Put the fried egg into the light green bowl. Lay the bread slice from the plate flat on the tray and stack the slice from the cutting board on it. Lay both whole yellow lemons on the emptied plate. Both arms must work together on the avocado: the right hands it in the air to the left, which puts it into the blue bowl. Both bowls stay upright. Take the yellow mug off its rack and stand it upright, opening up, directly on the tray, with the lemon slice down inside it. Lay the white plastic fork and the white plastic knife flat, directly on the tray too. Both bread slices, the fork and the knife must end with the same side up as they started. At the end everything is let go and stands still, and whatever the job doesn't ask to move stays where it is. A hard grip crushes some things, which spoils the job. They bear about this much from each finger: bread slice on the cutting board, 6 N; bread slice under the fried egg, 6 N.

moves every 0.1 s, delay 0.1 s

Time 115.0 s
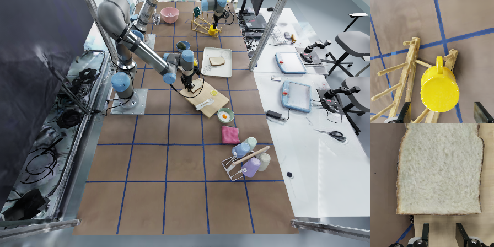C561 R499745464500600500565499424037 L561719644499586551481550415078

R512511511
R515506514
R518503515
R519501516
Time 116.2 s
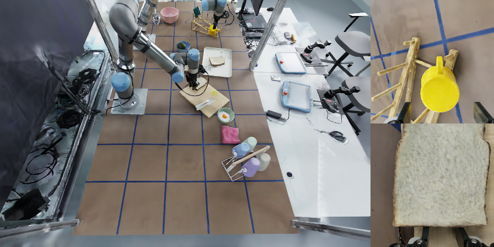C561 R508748472500600500565499424037 L561719644499586551481550415078

hold
R498500498
R498500498
R498500499
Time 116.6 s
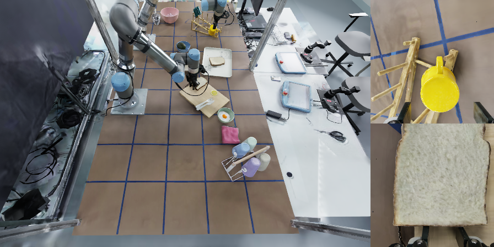C561 R509748473500600500565500424037 L561719644499586551481550415078

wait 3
R501498501
R503497502500499500500
R506497505
R509497507
R509498508
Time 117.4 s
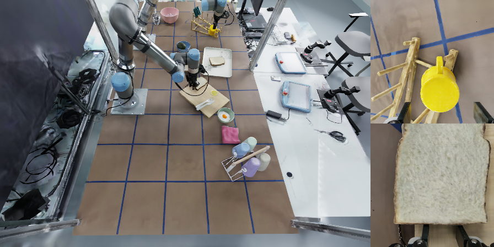C561 R508748473500600500566500424037 L561719644499586551481550415078

R508499507
R505495504
R502490502
R500484500
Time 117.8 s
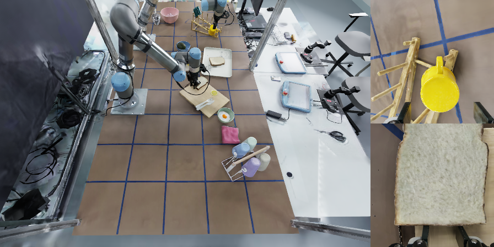C561 R510747474500600500566500425037 L561719644499586551481550415078

R499479499
R499476499
R499475498
R499480498
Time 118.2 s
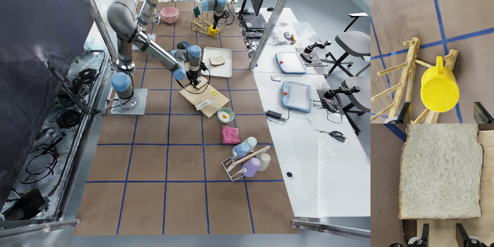C561 R510744474500600500566500425037 L561719644499586551481550415078

R500486498
R500491499
R501495499
R501497500
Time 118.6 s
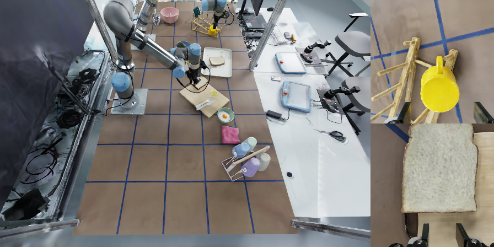C561 R509739474500600500566500425037 L561719644499586551481550415078

R501498500
R502498500
R502498500
R502498500
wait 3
R503499501500502501500
R506500502499505502500
R509500503499509504500
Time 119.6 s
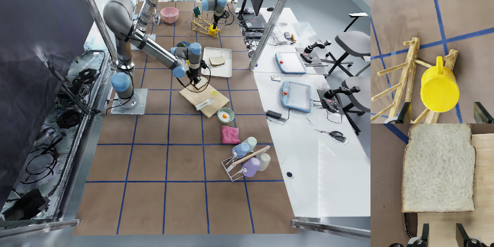C561 R510738474500600500566500425037 L561719644499586551481550415078

R512501505498513505500
R515501507497517506500
R519501508496520507500
R521501510494524508500
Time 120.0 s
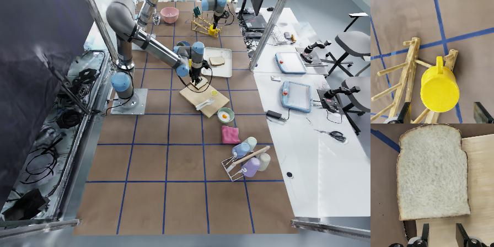C561 R513738475497600499558501419037 L561719644499586551481550415078

R524501511493526509500
R525501513491529509500
R526501515490531509500
R527501516488533509500
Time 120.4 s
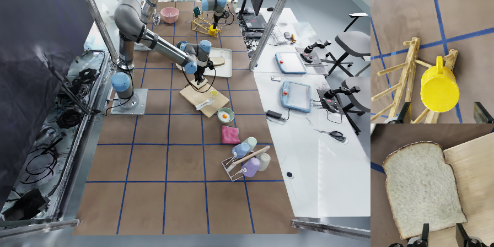C561 R519738477489599495540499408037 L561719644499586551481550415078

R527501518487534509500
R527500519485535508500
R526500520483535508500
R525501521482535507500
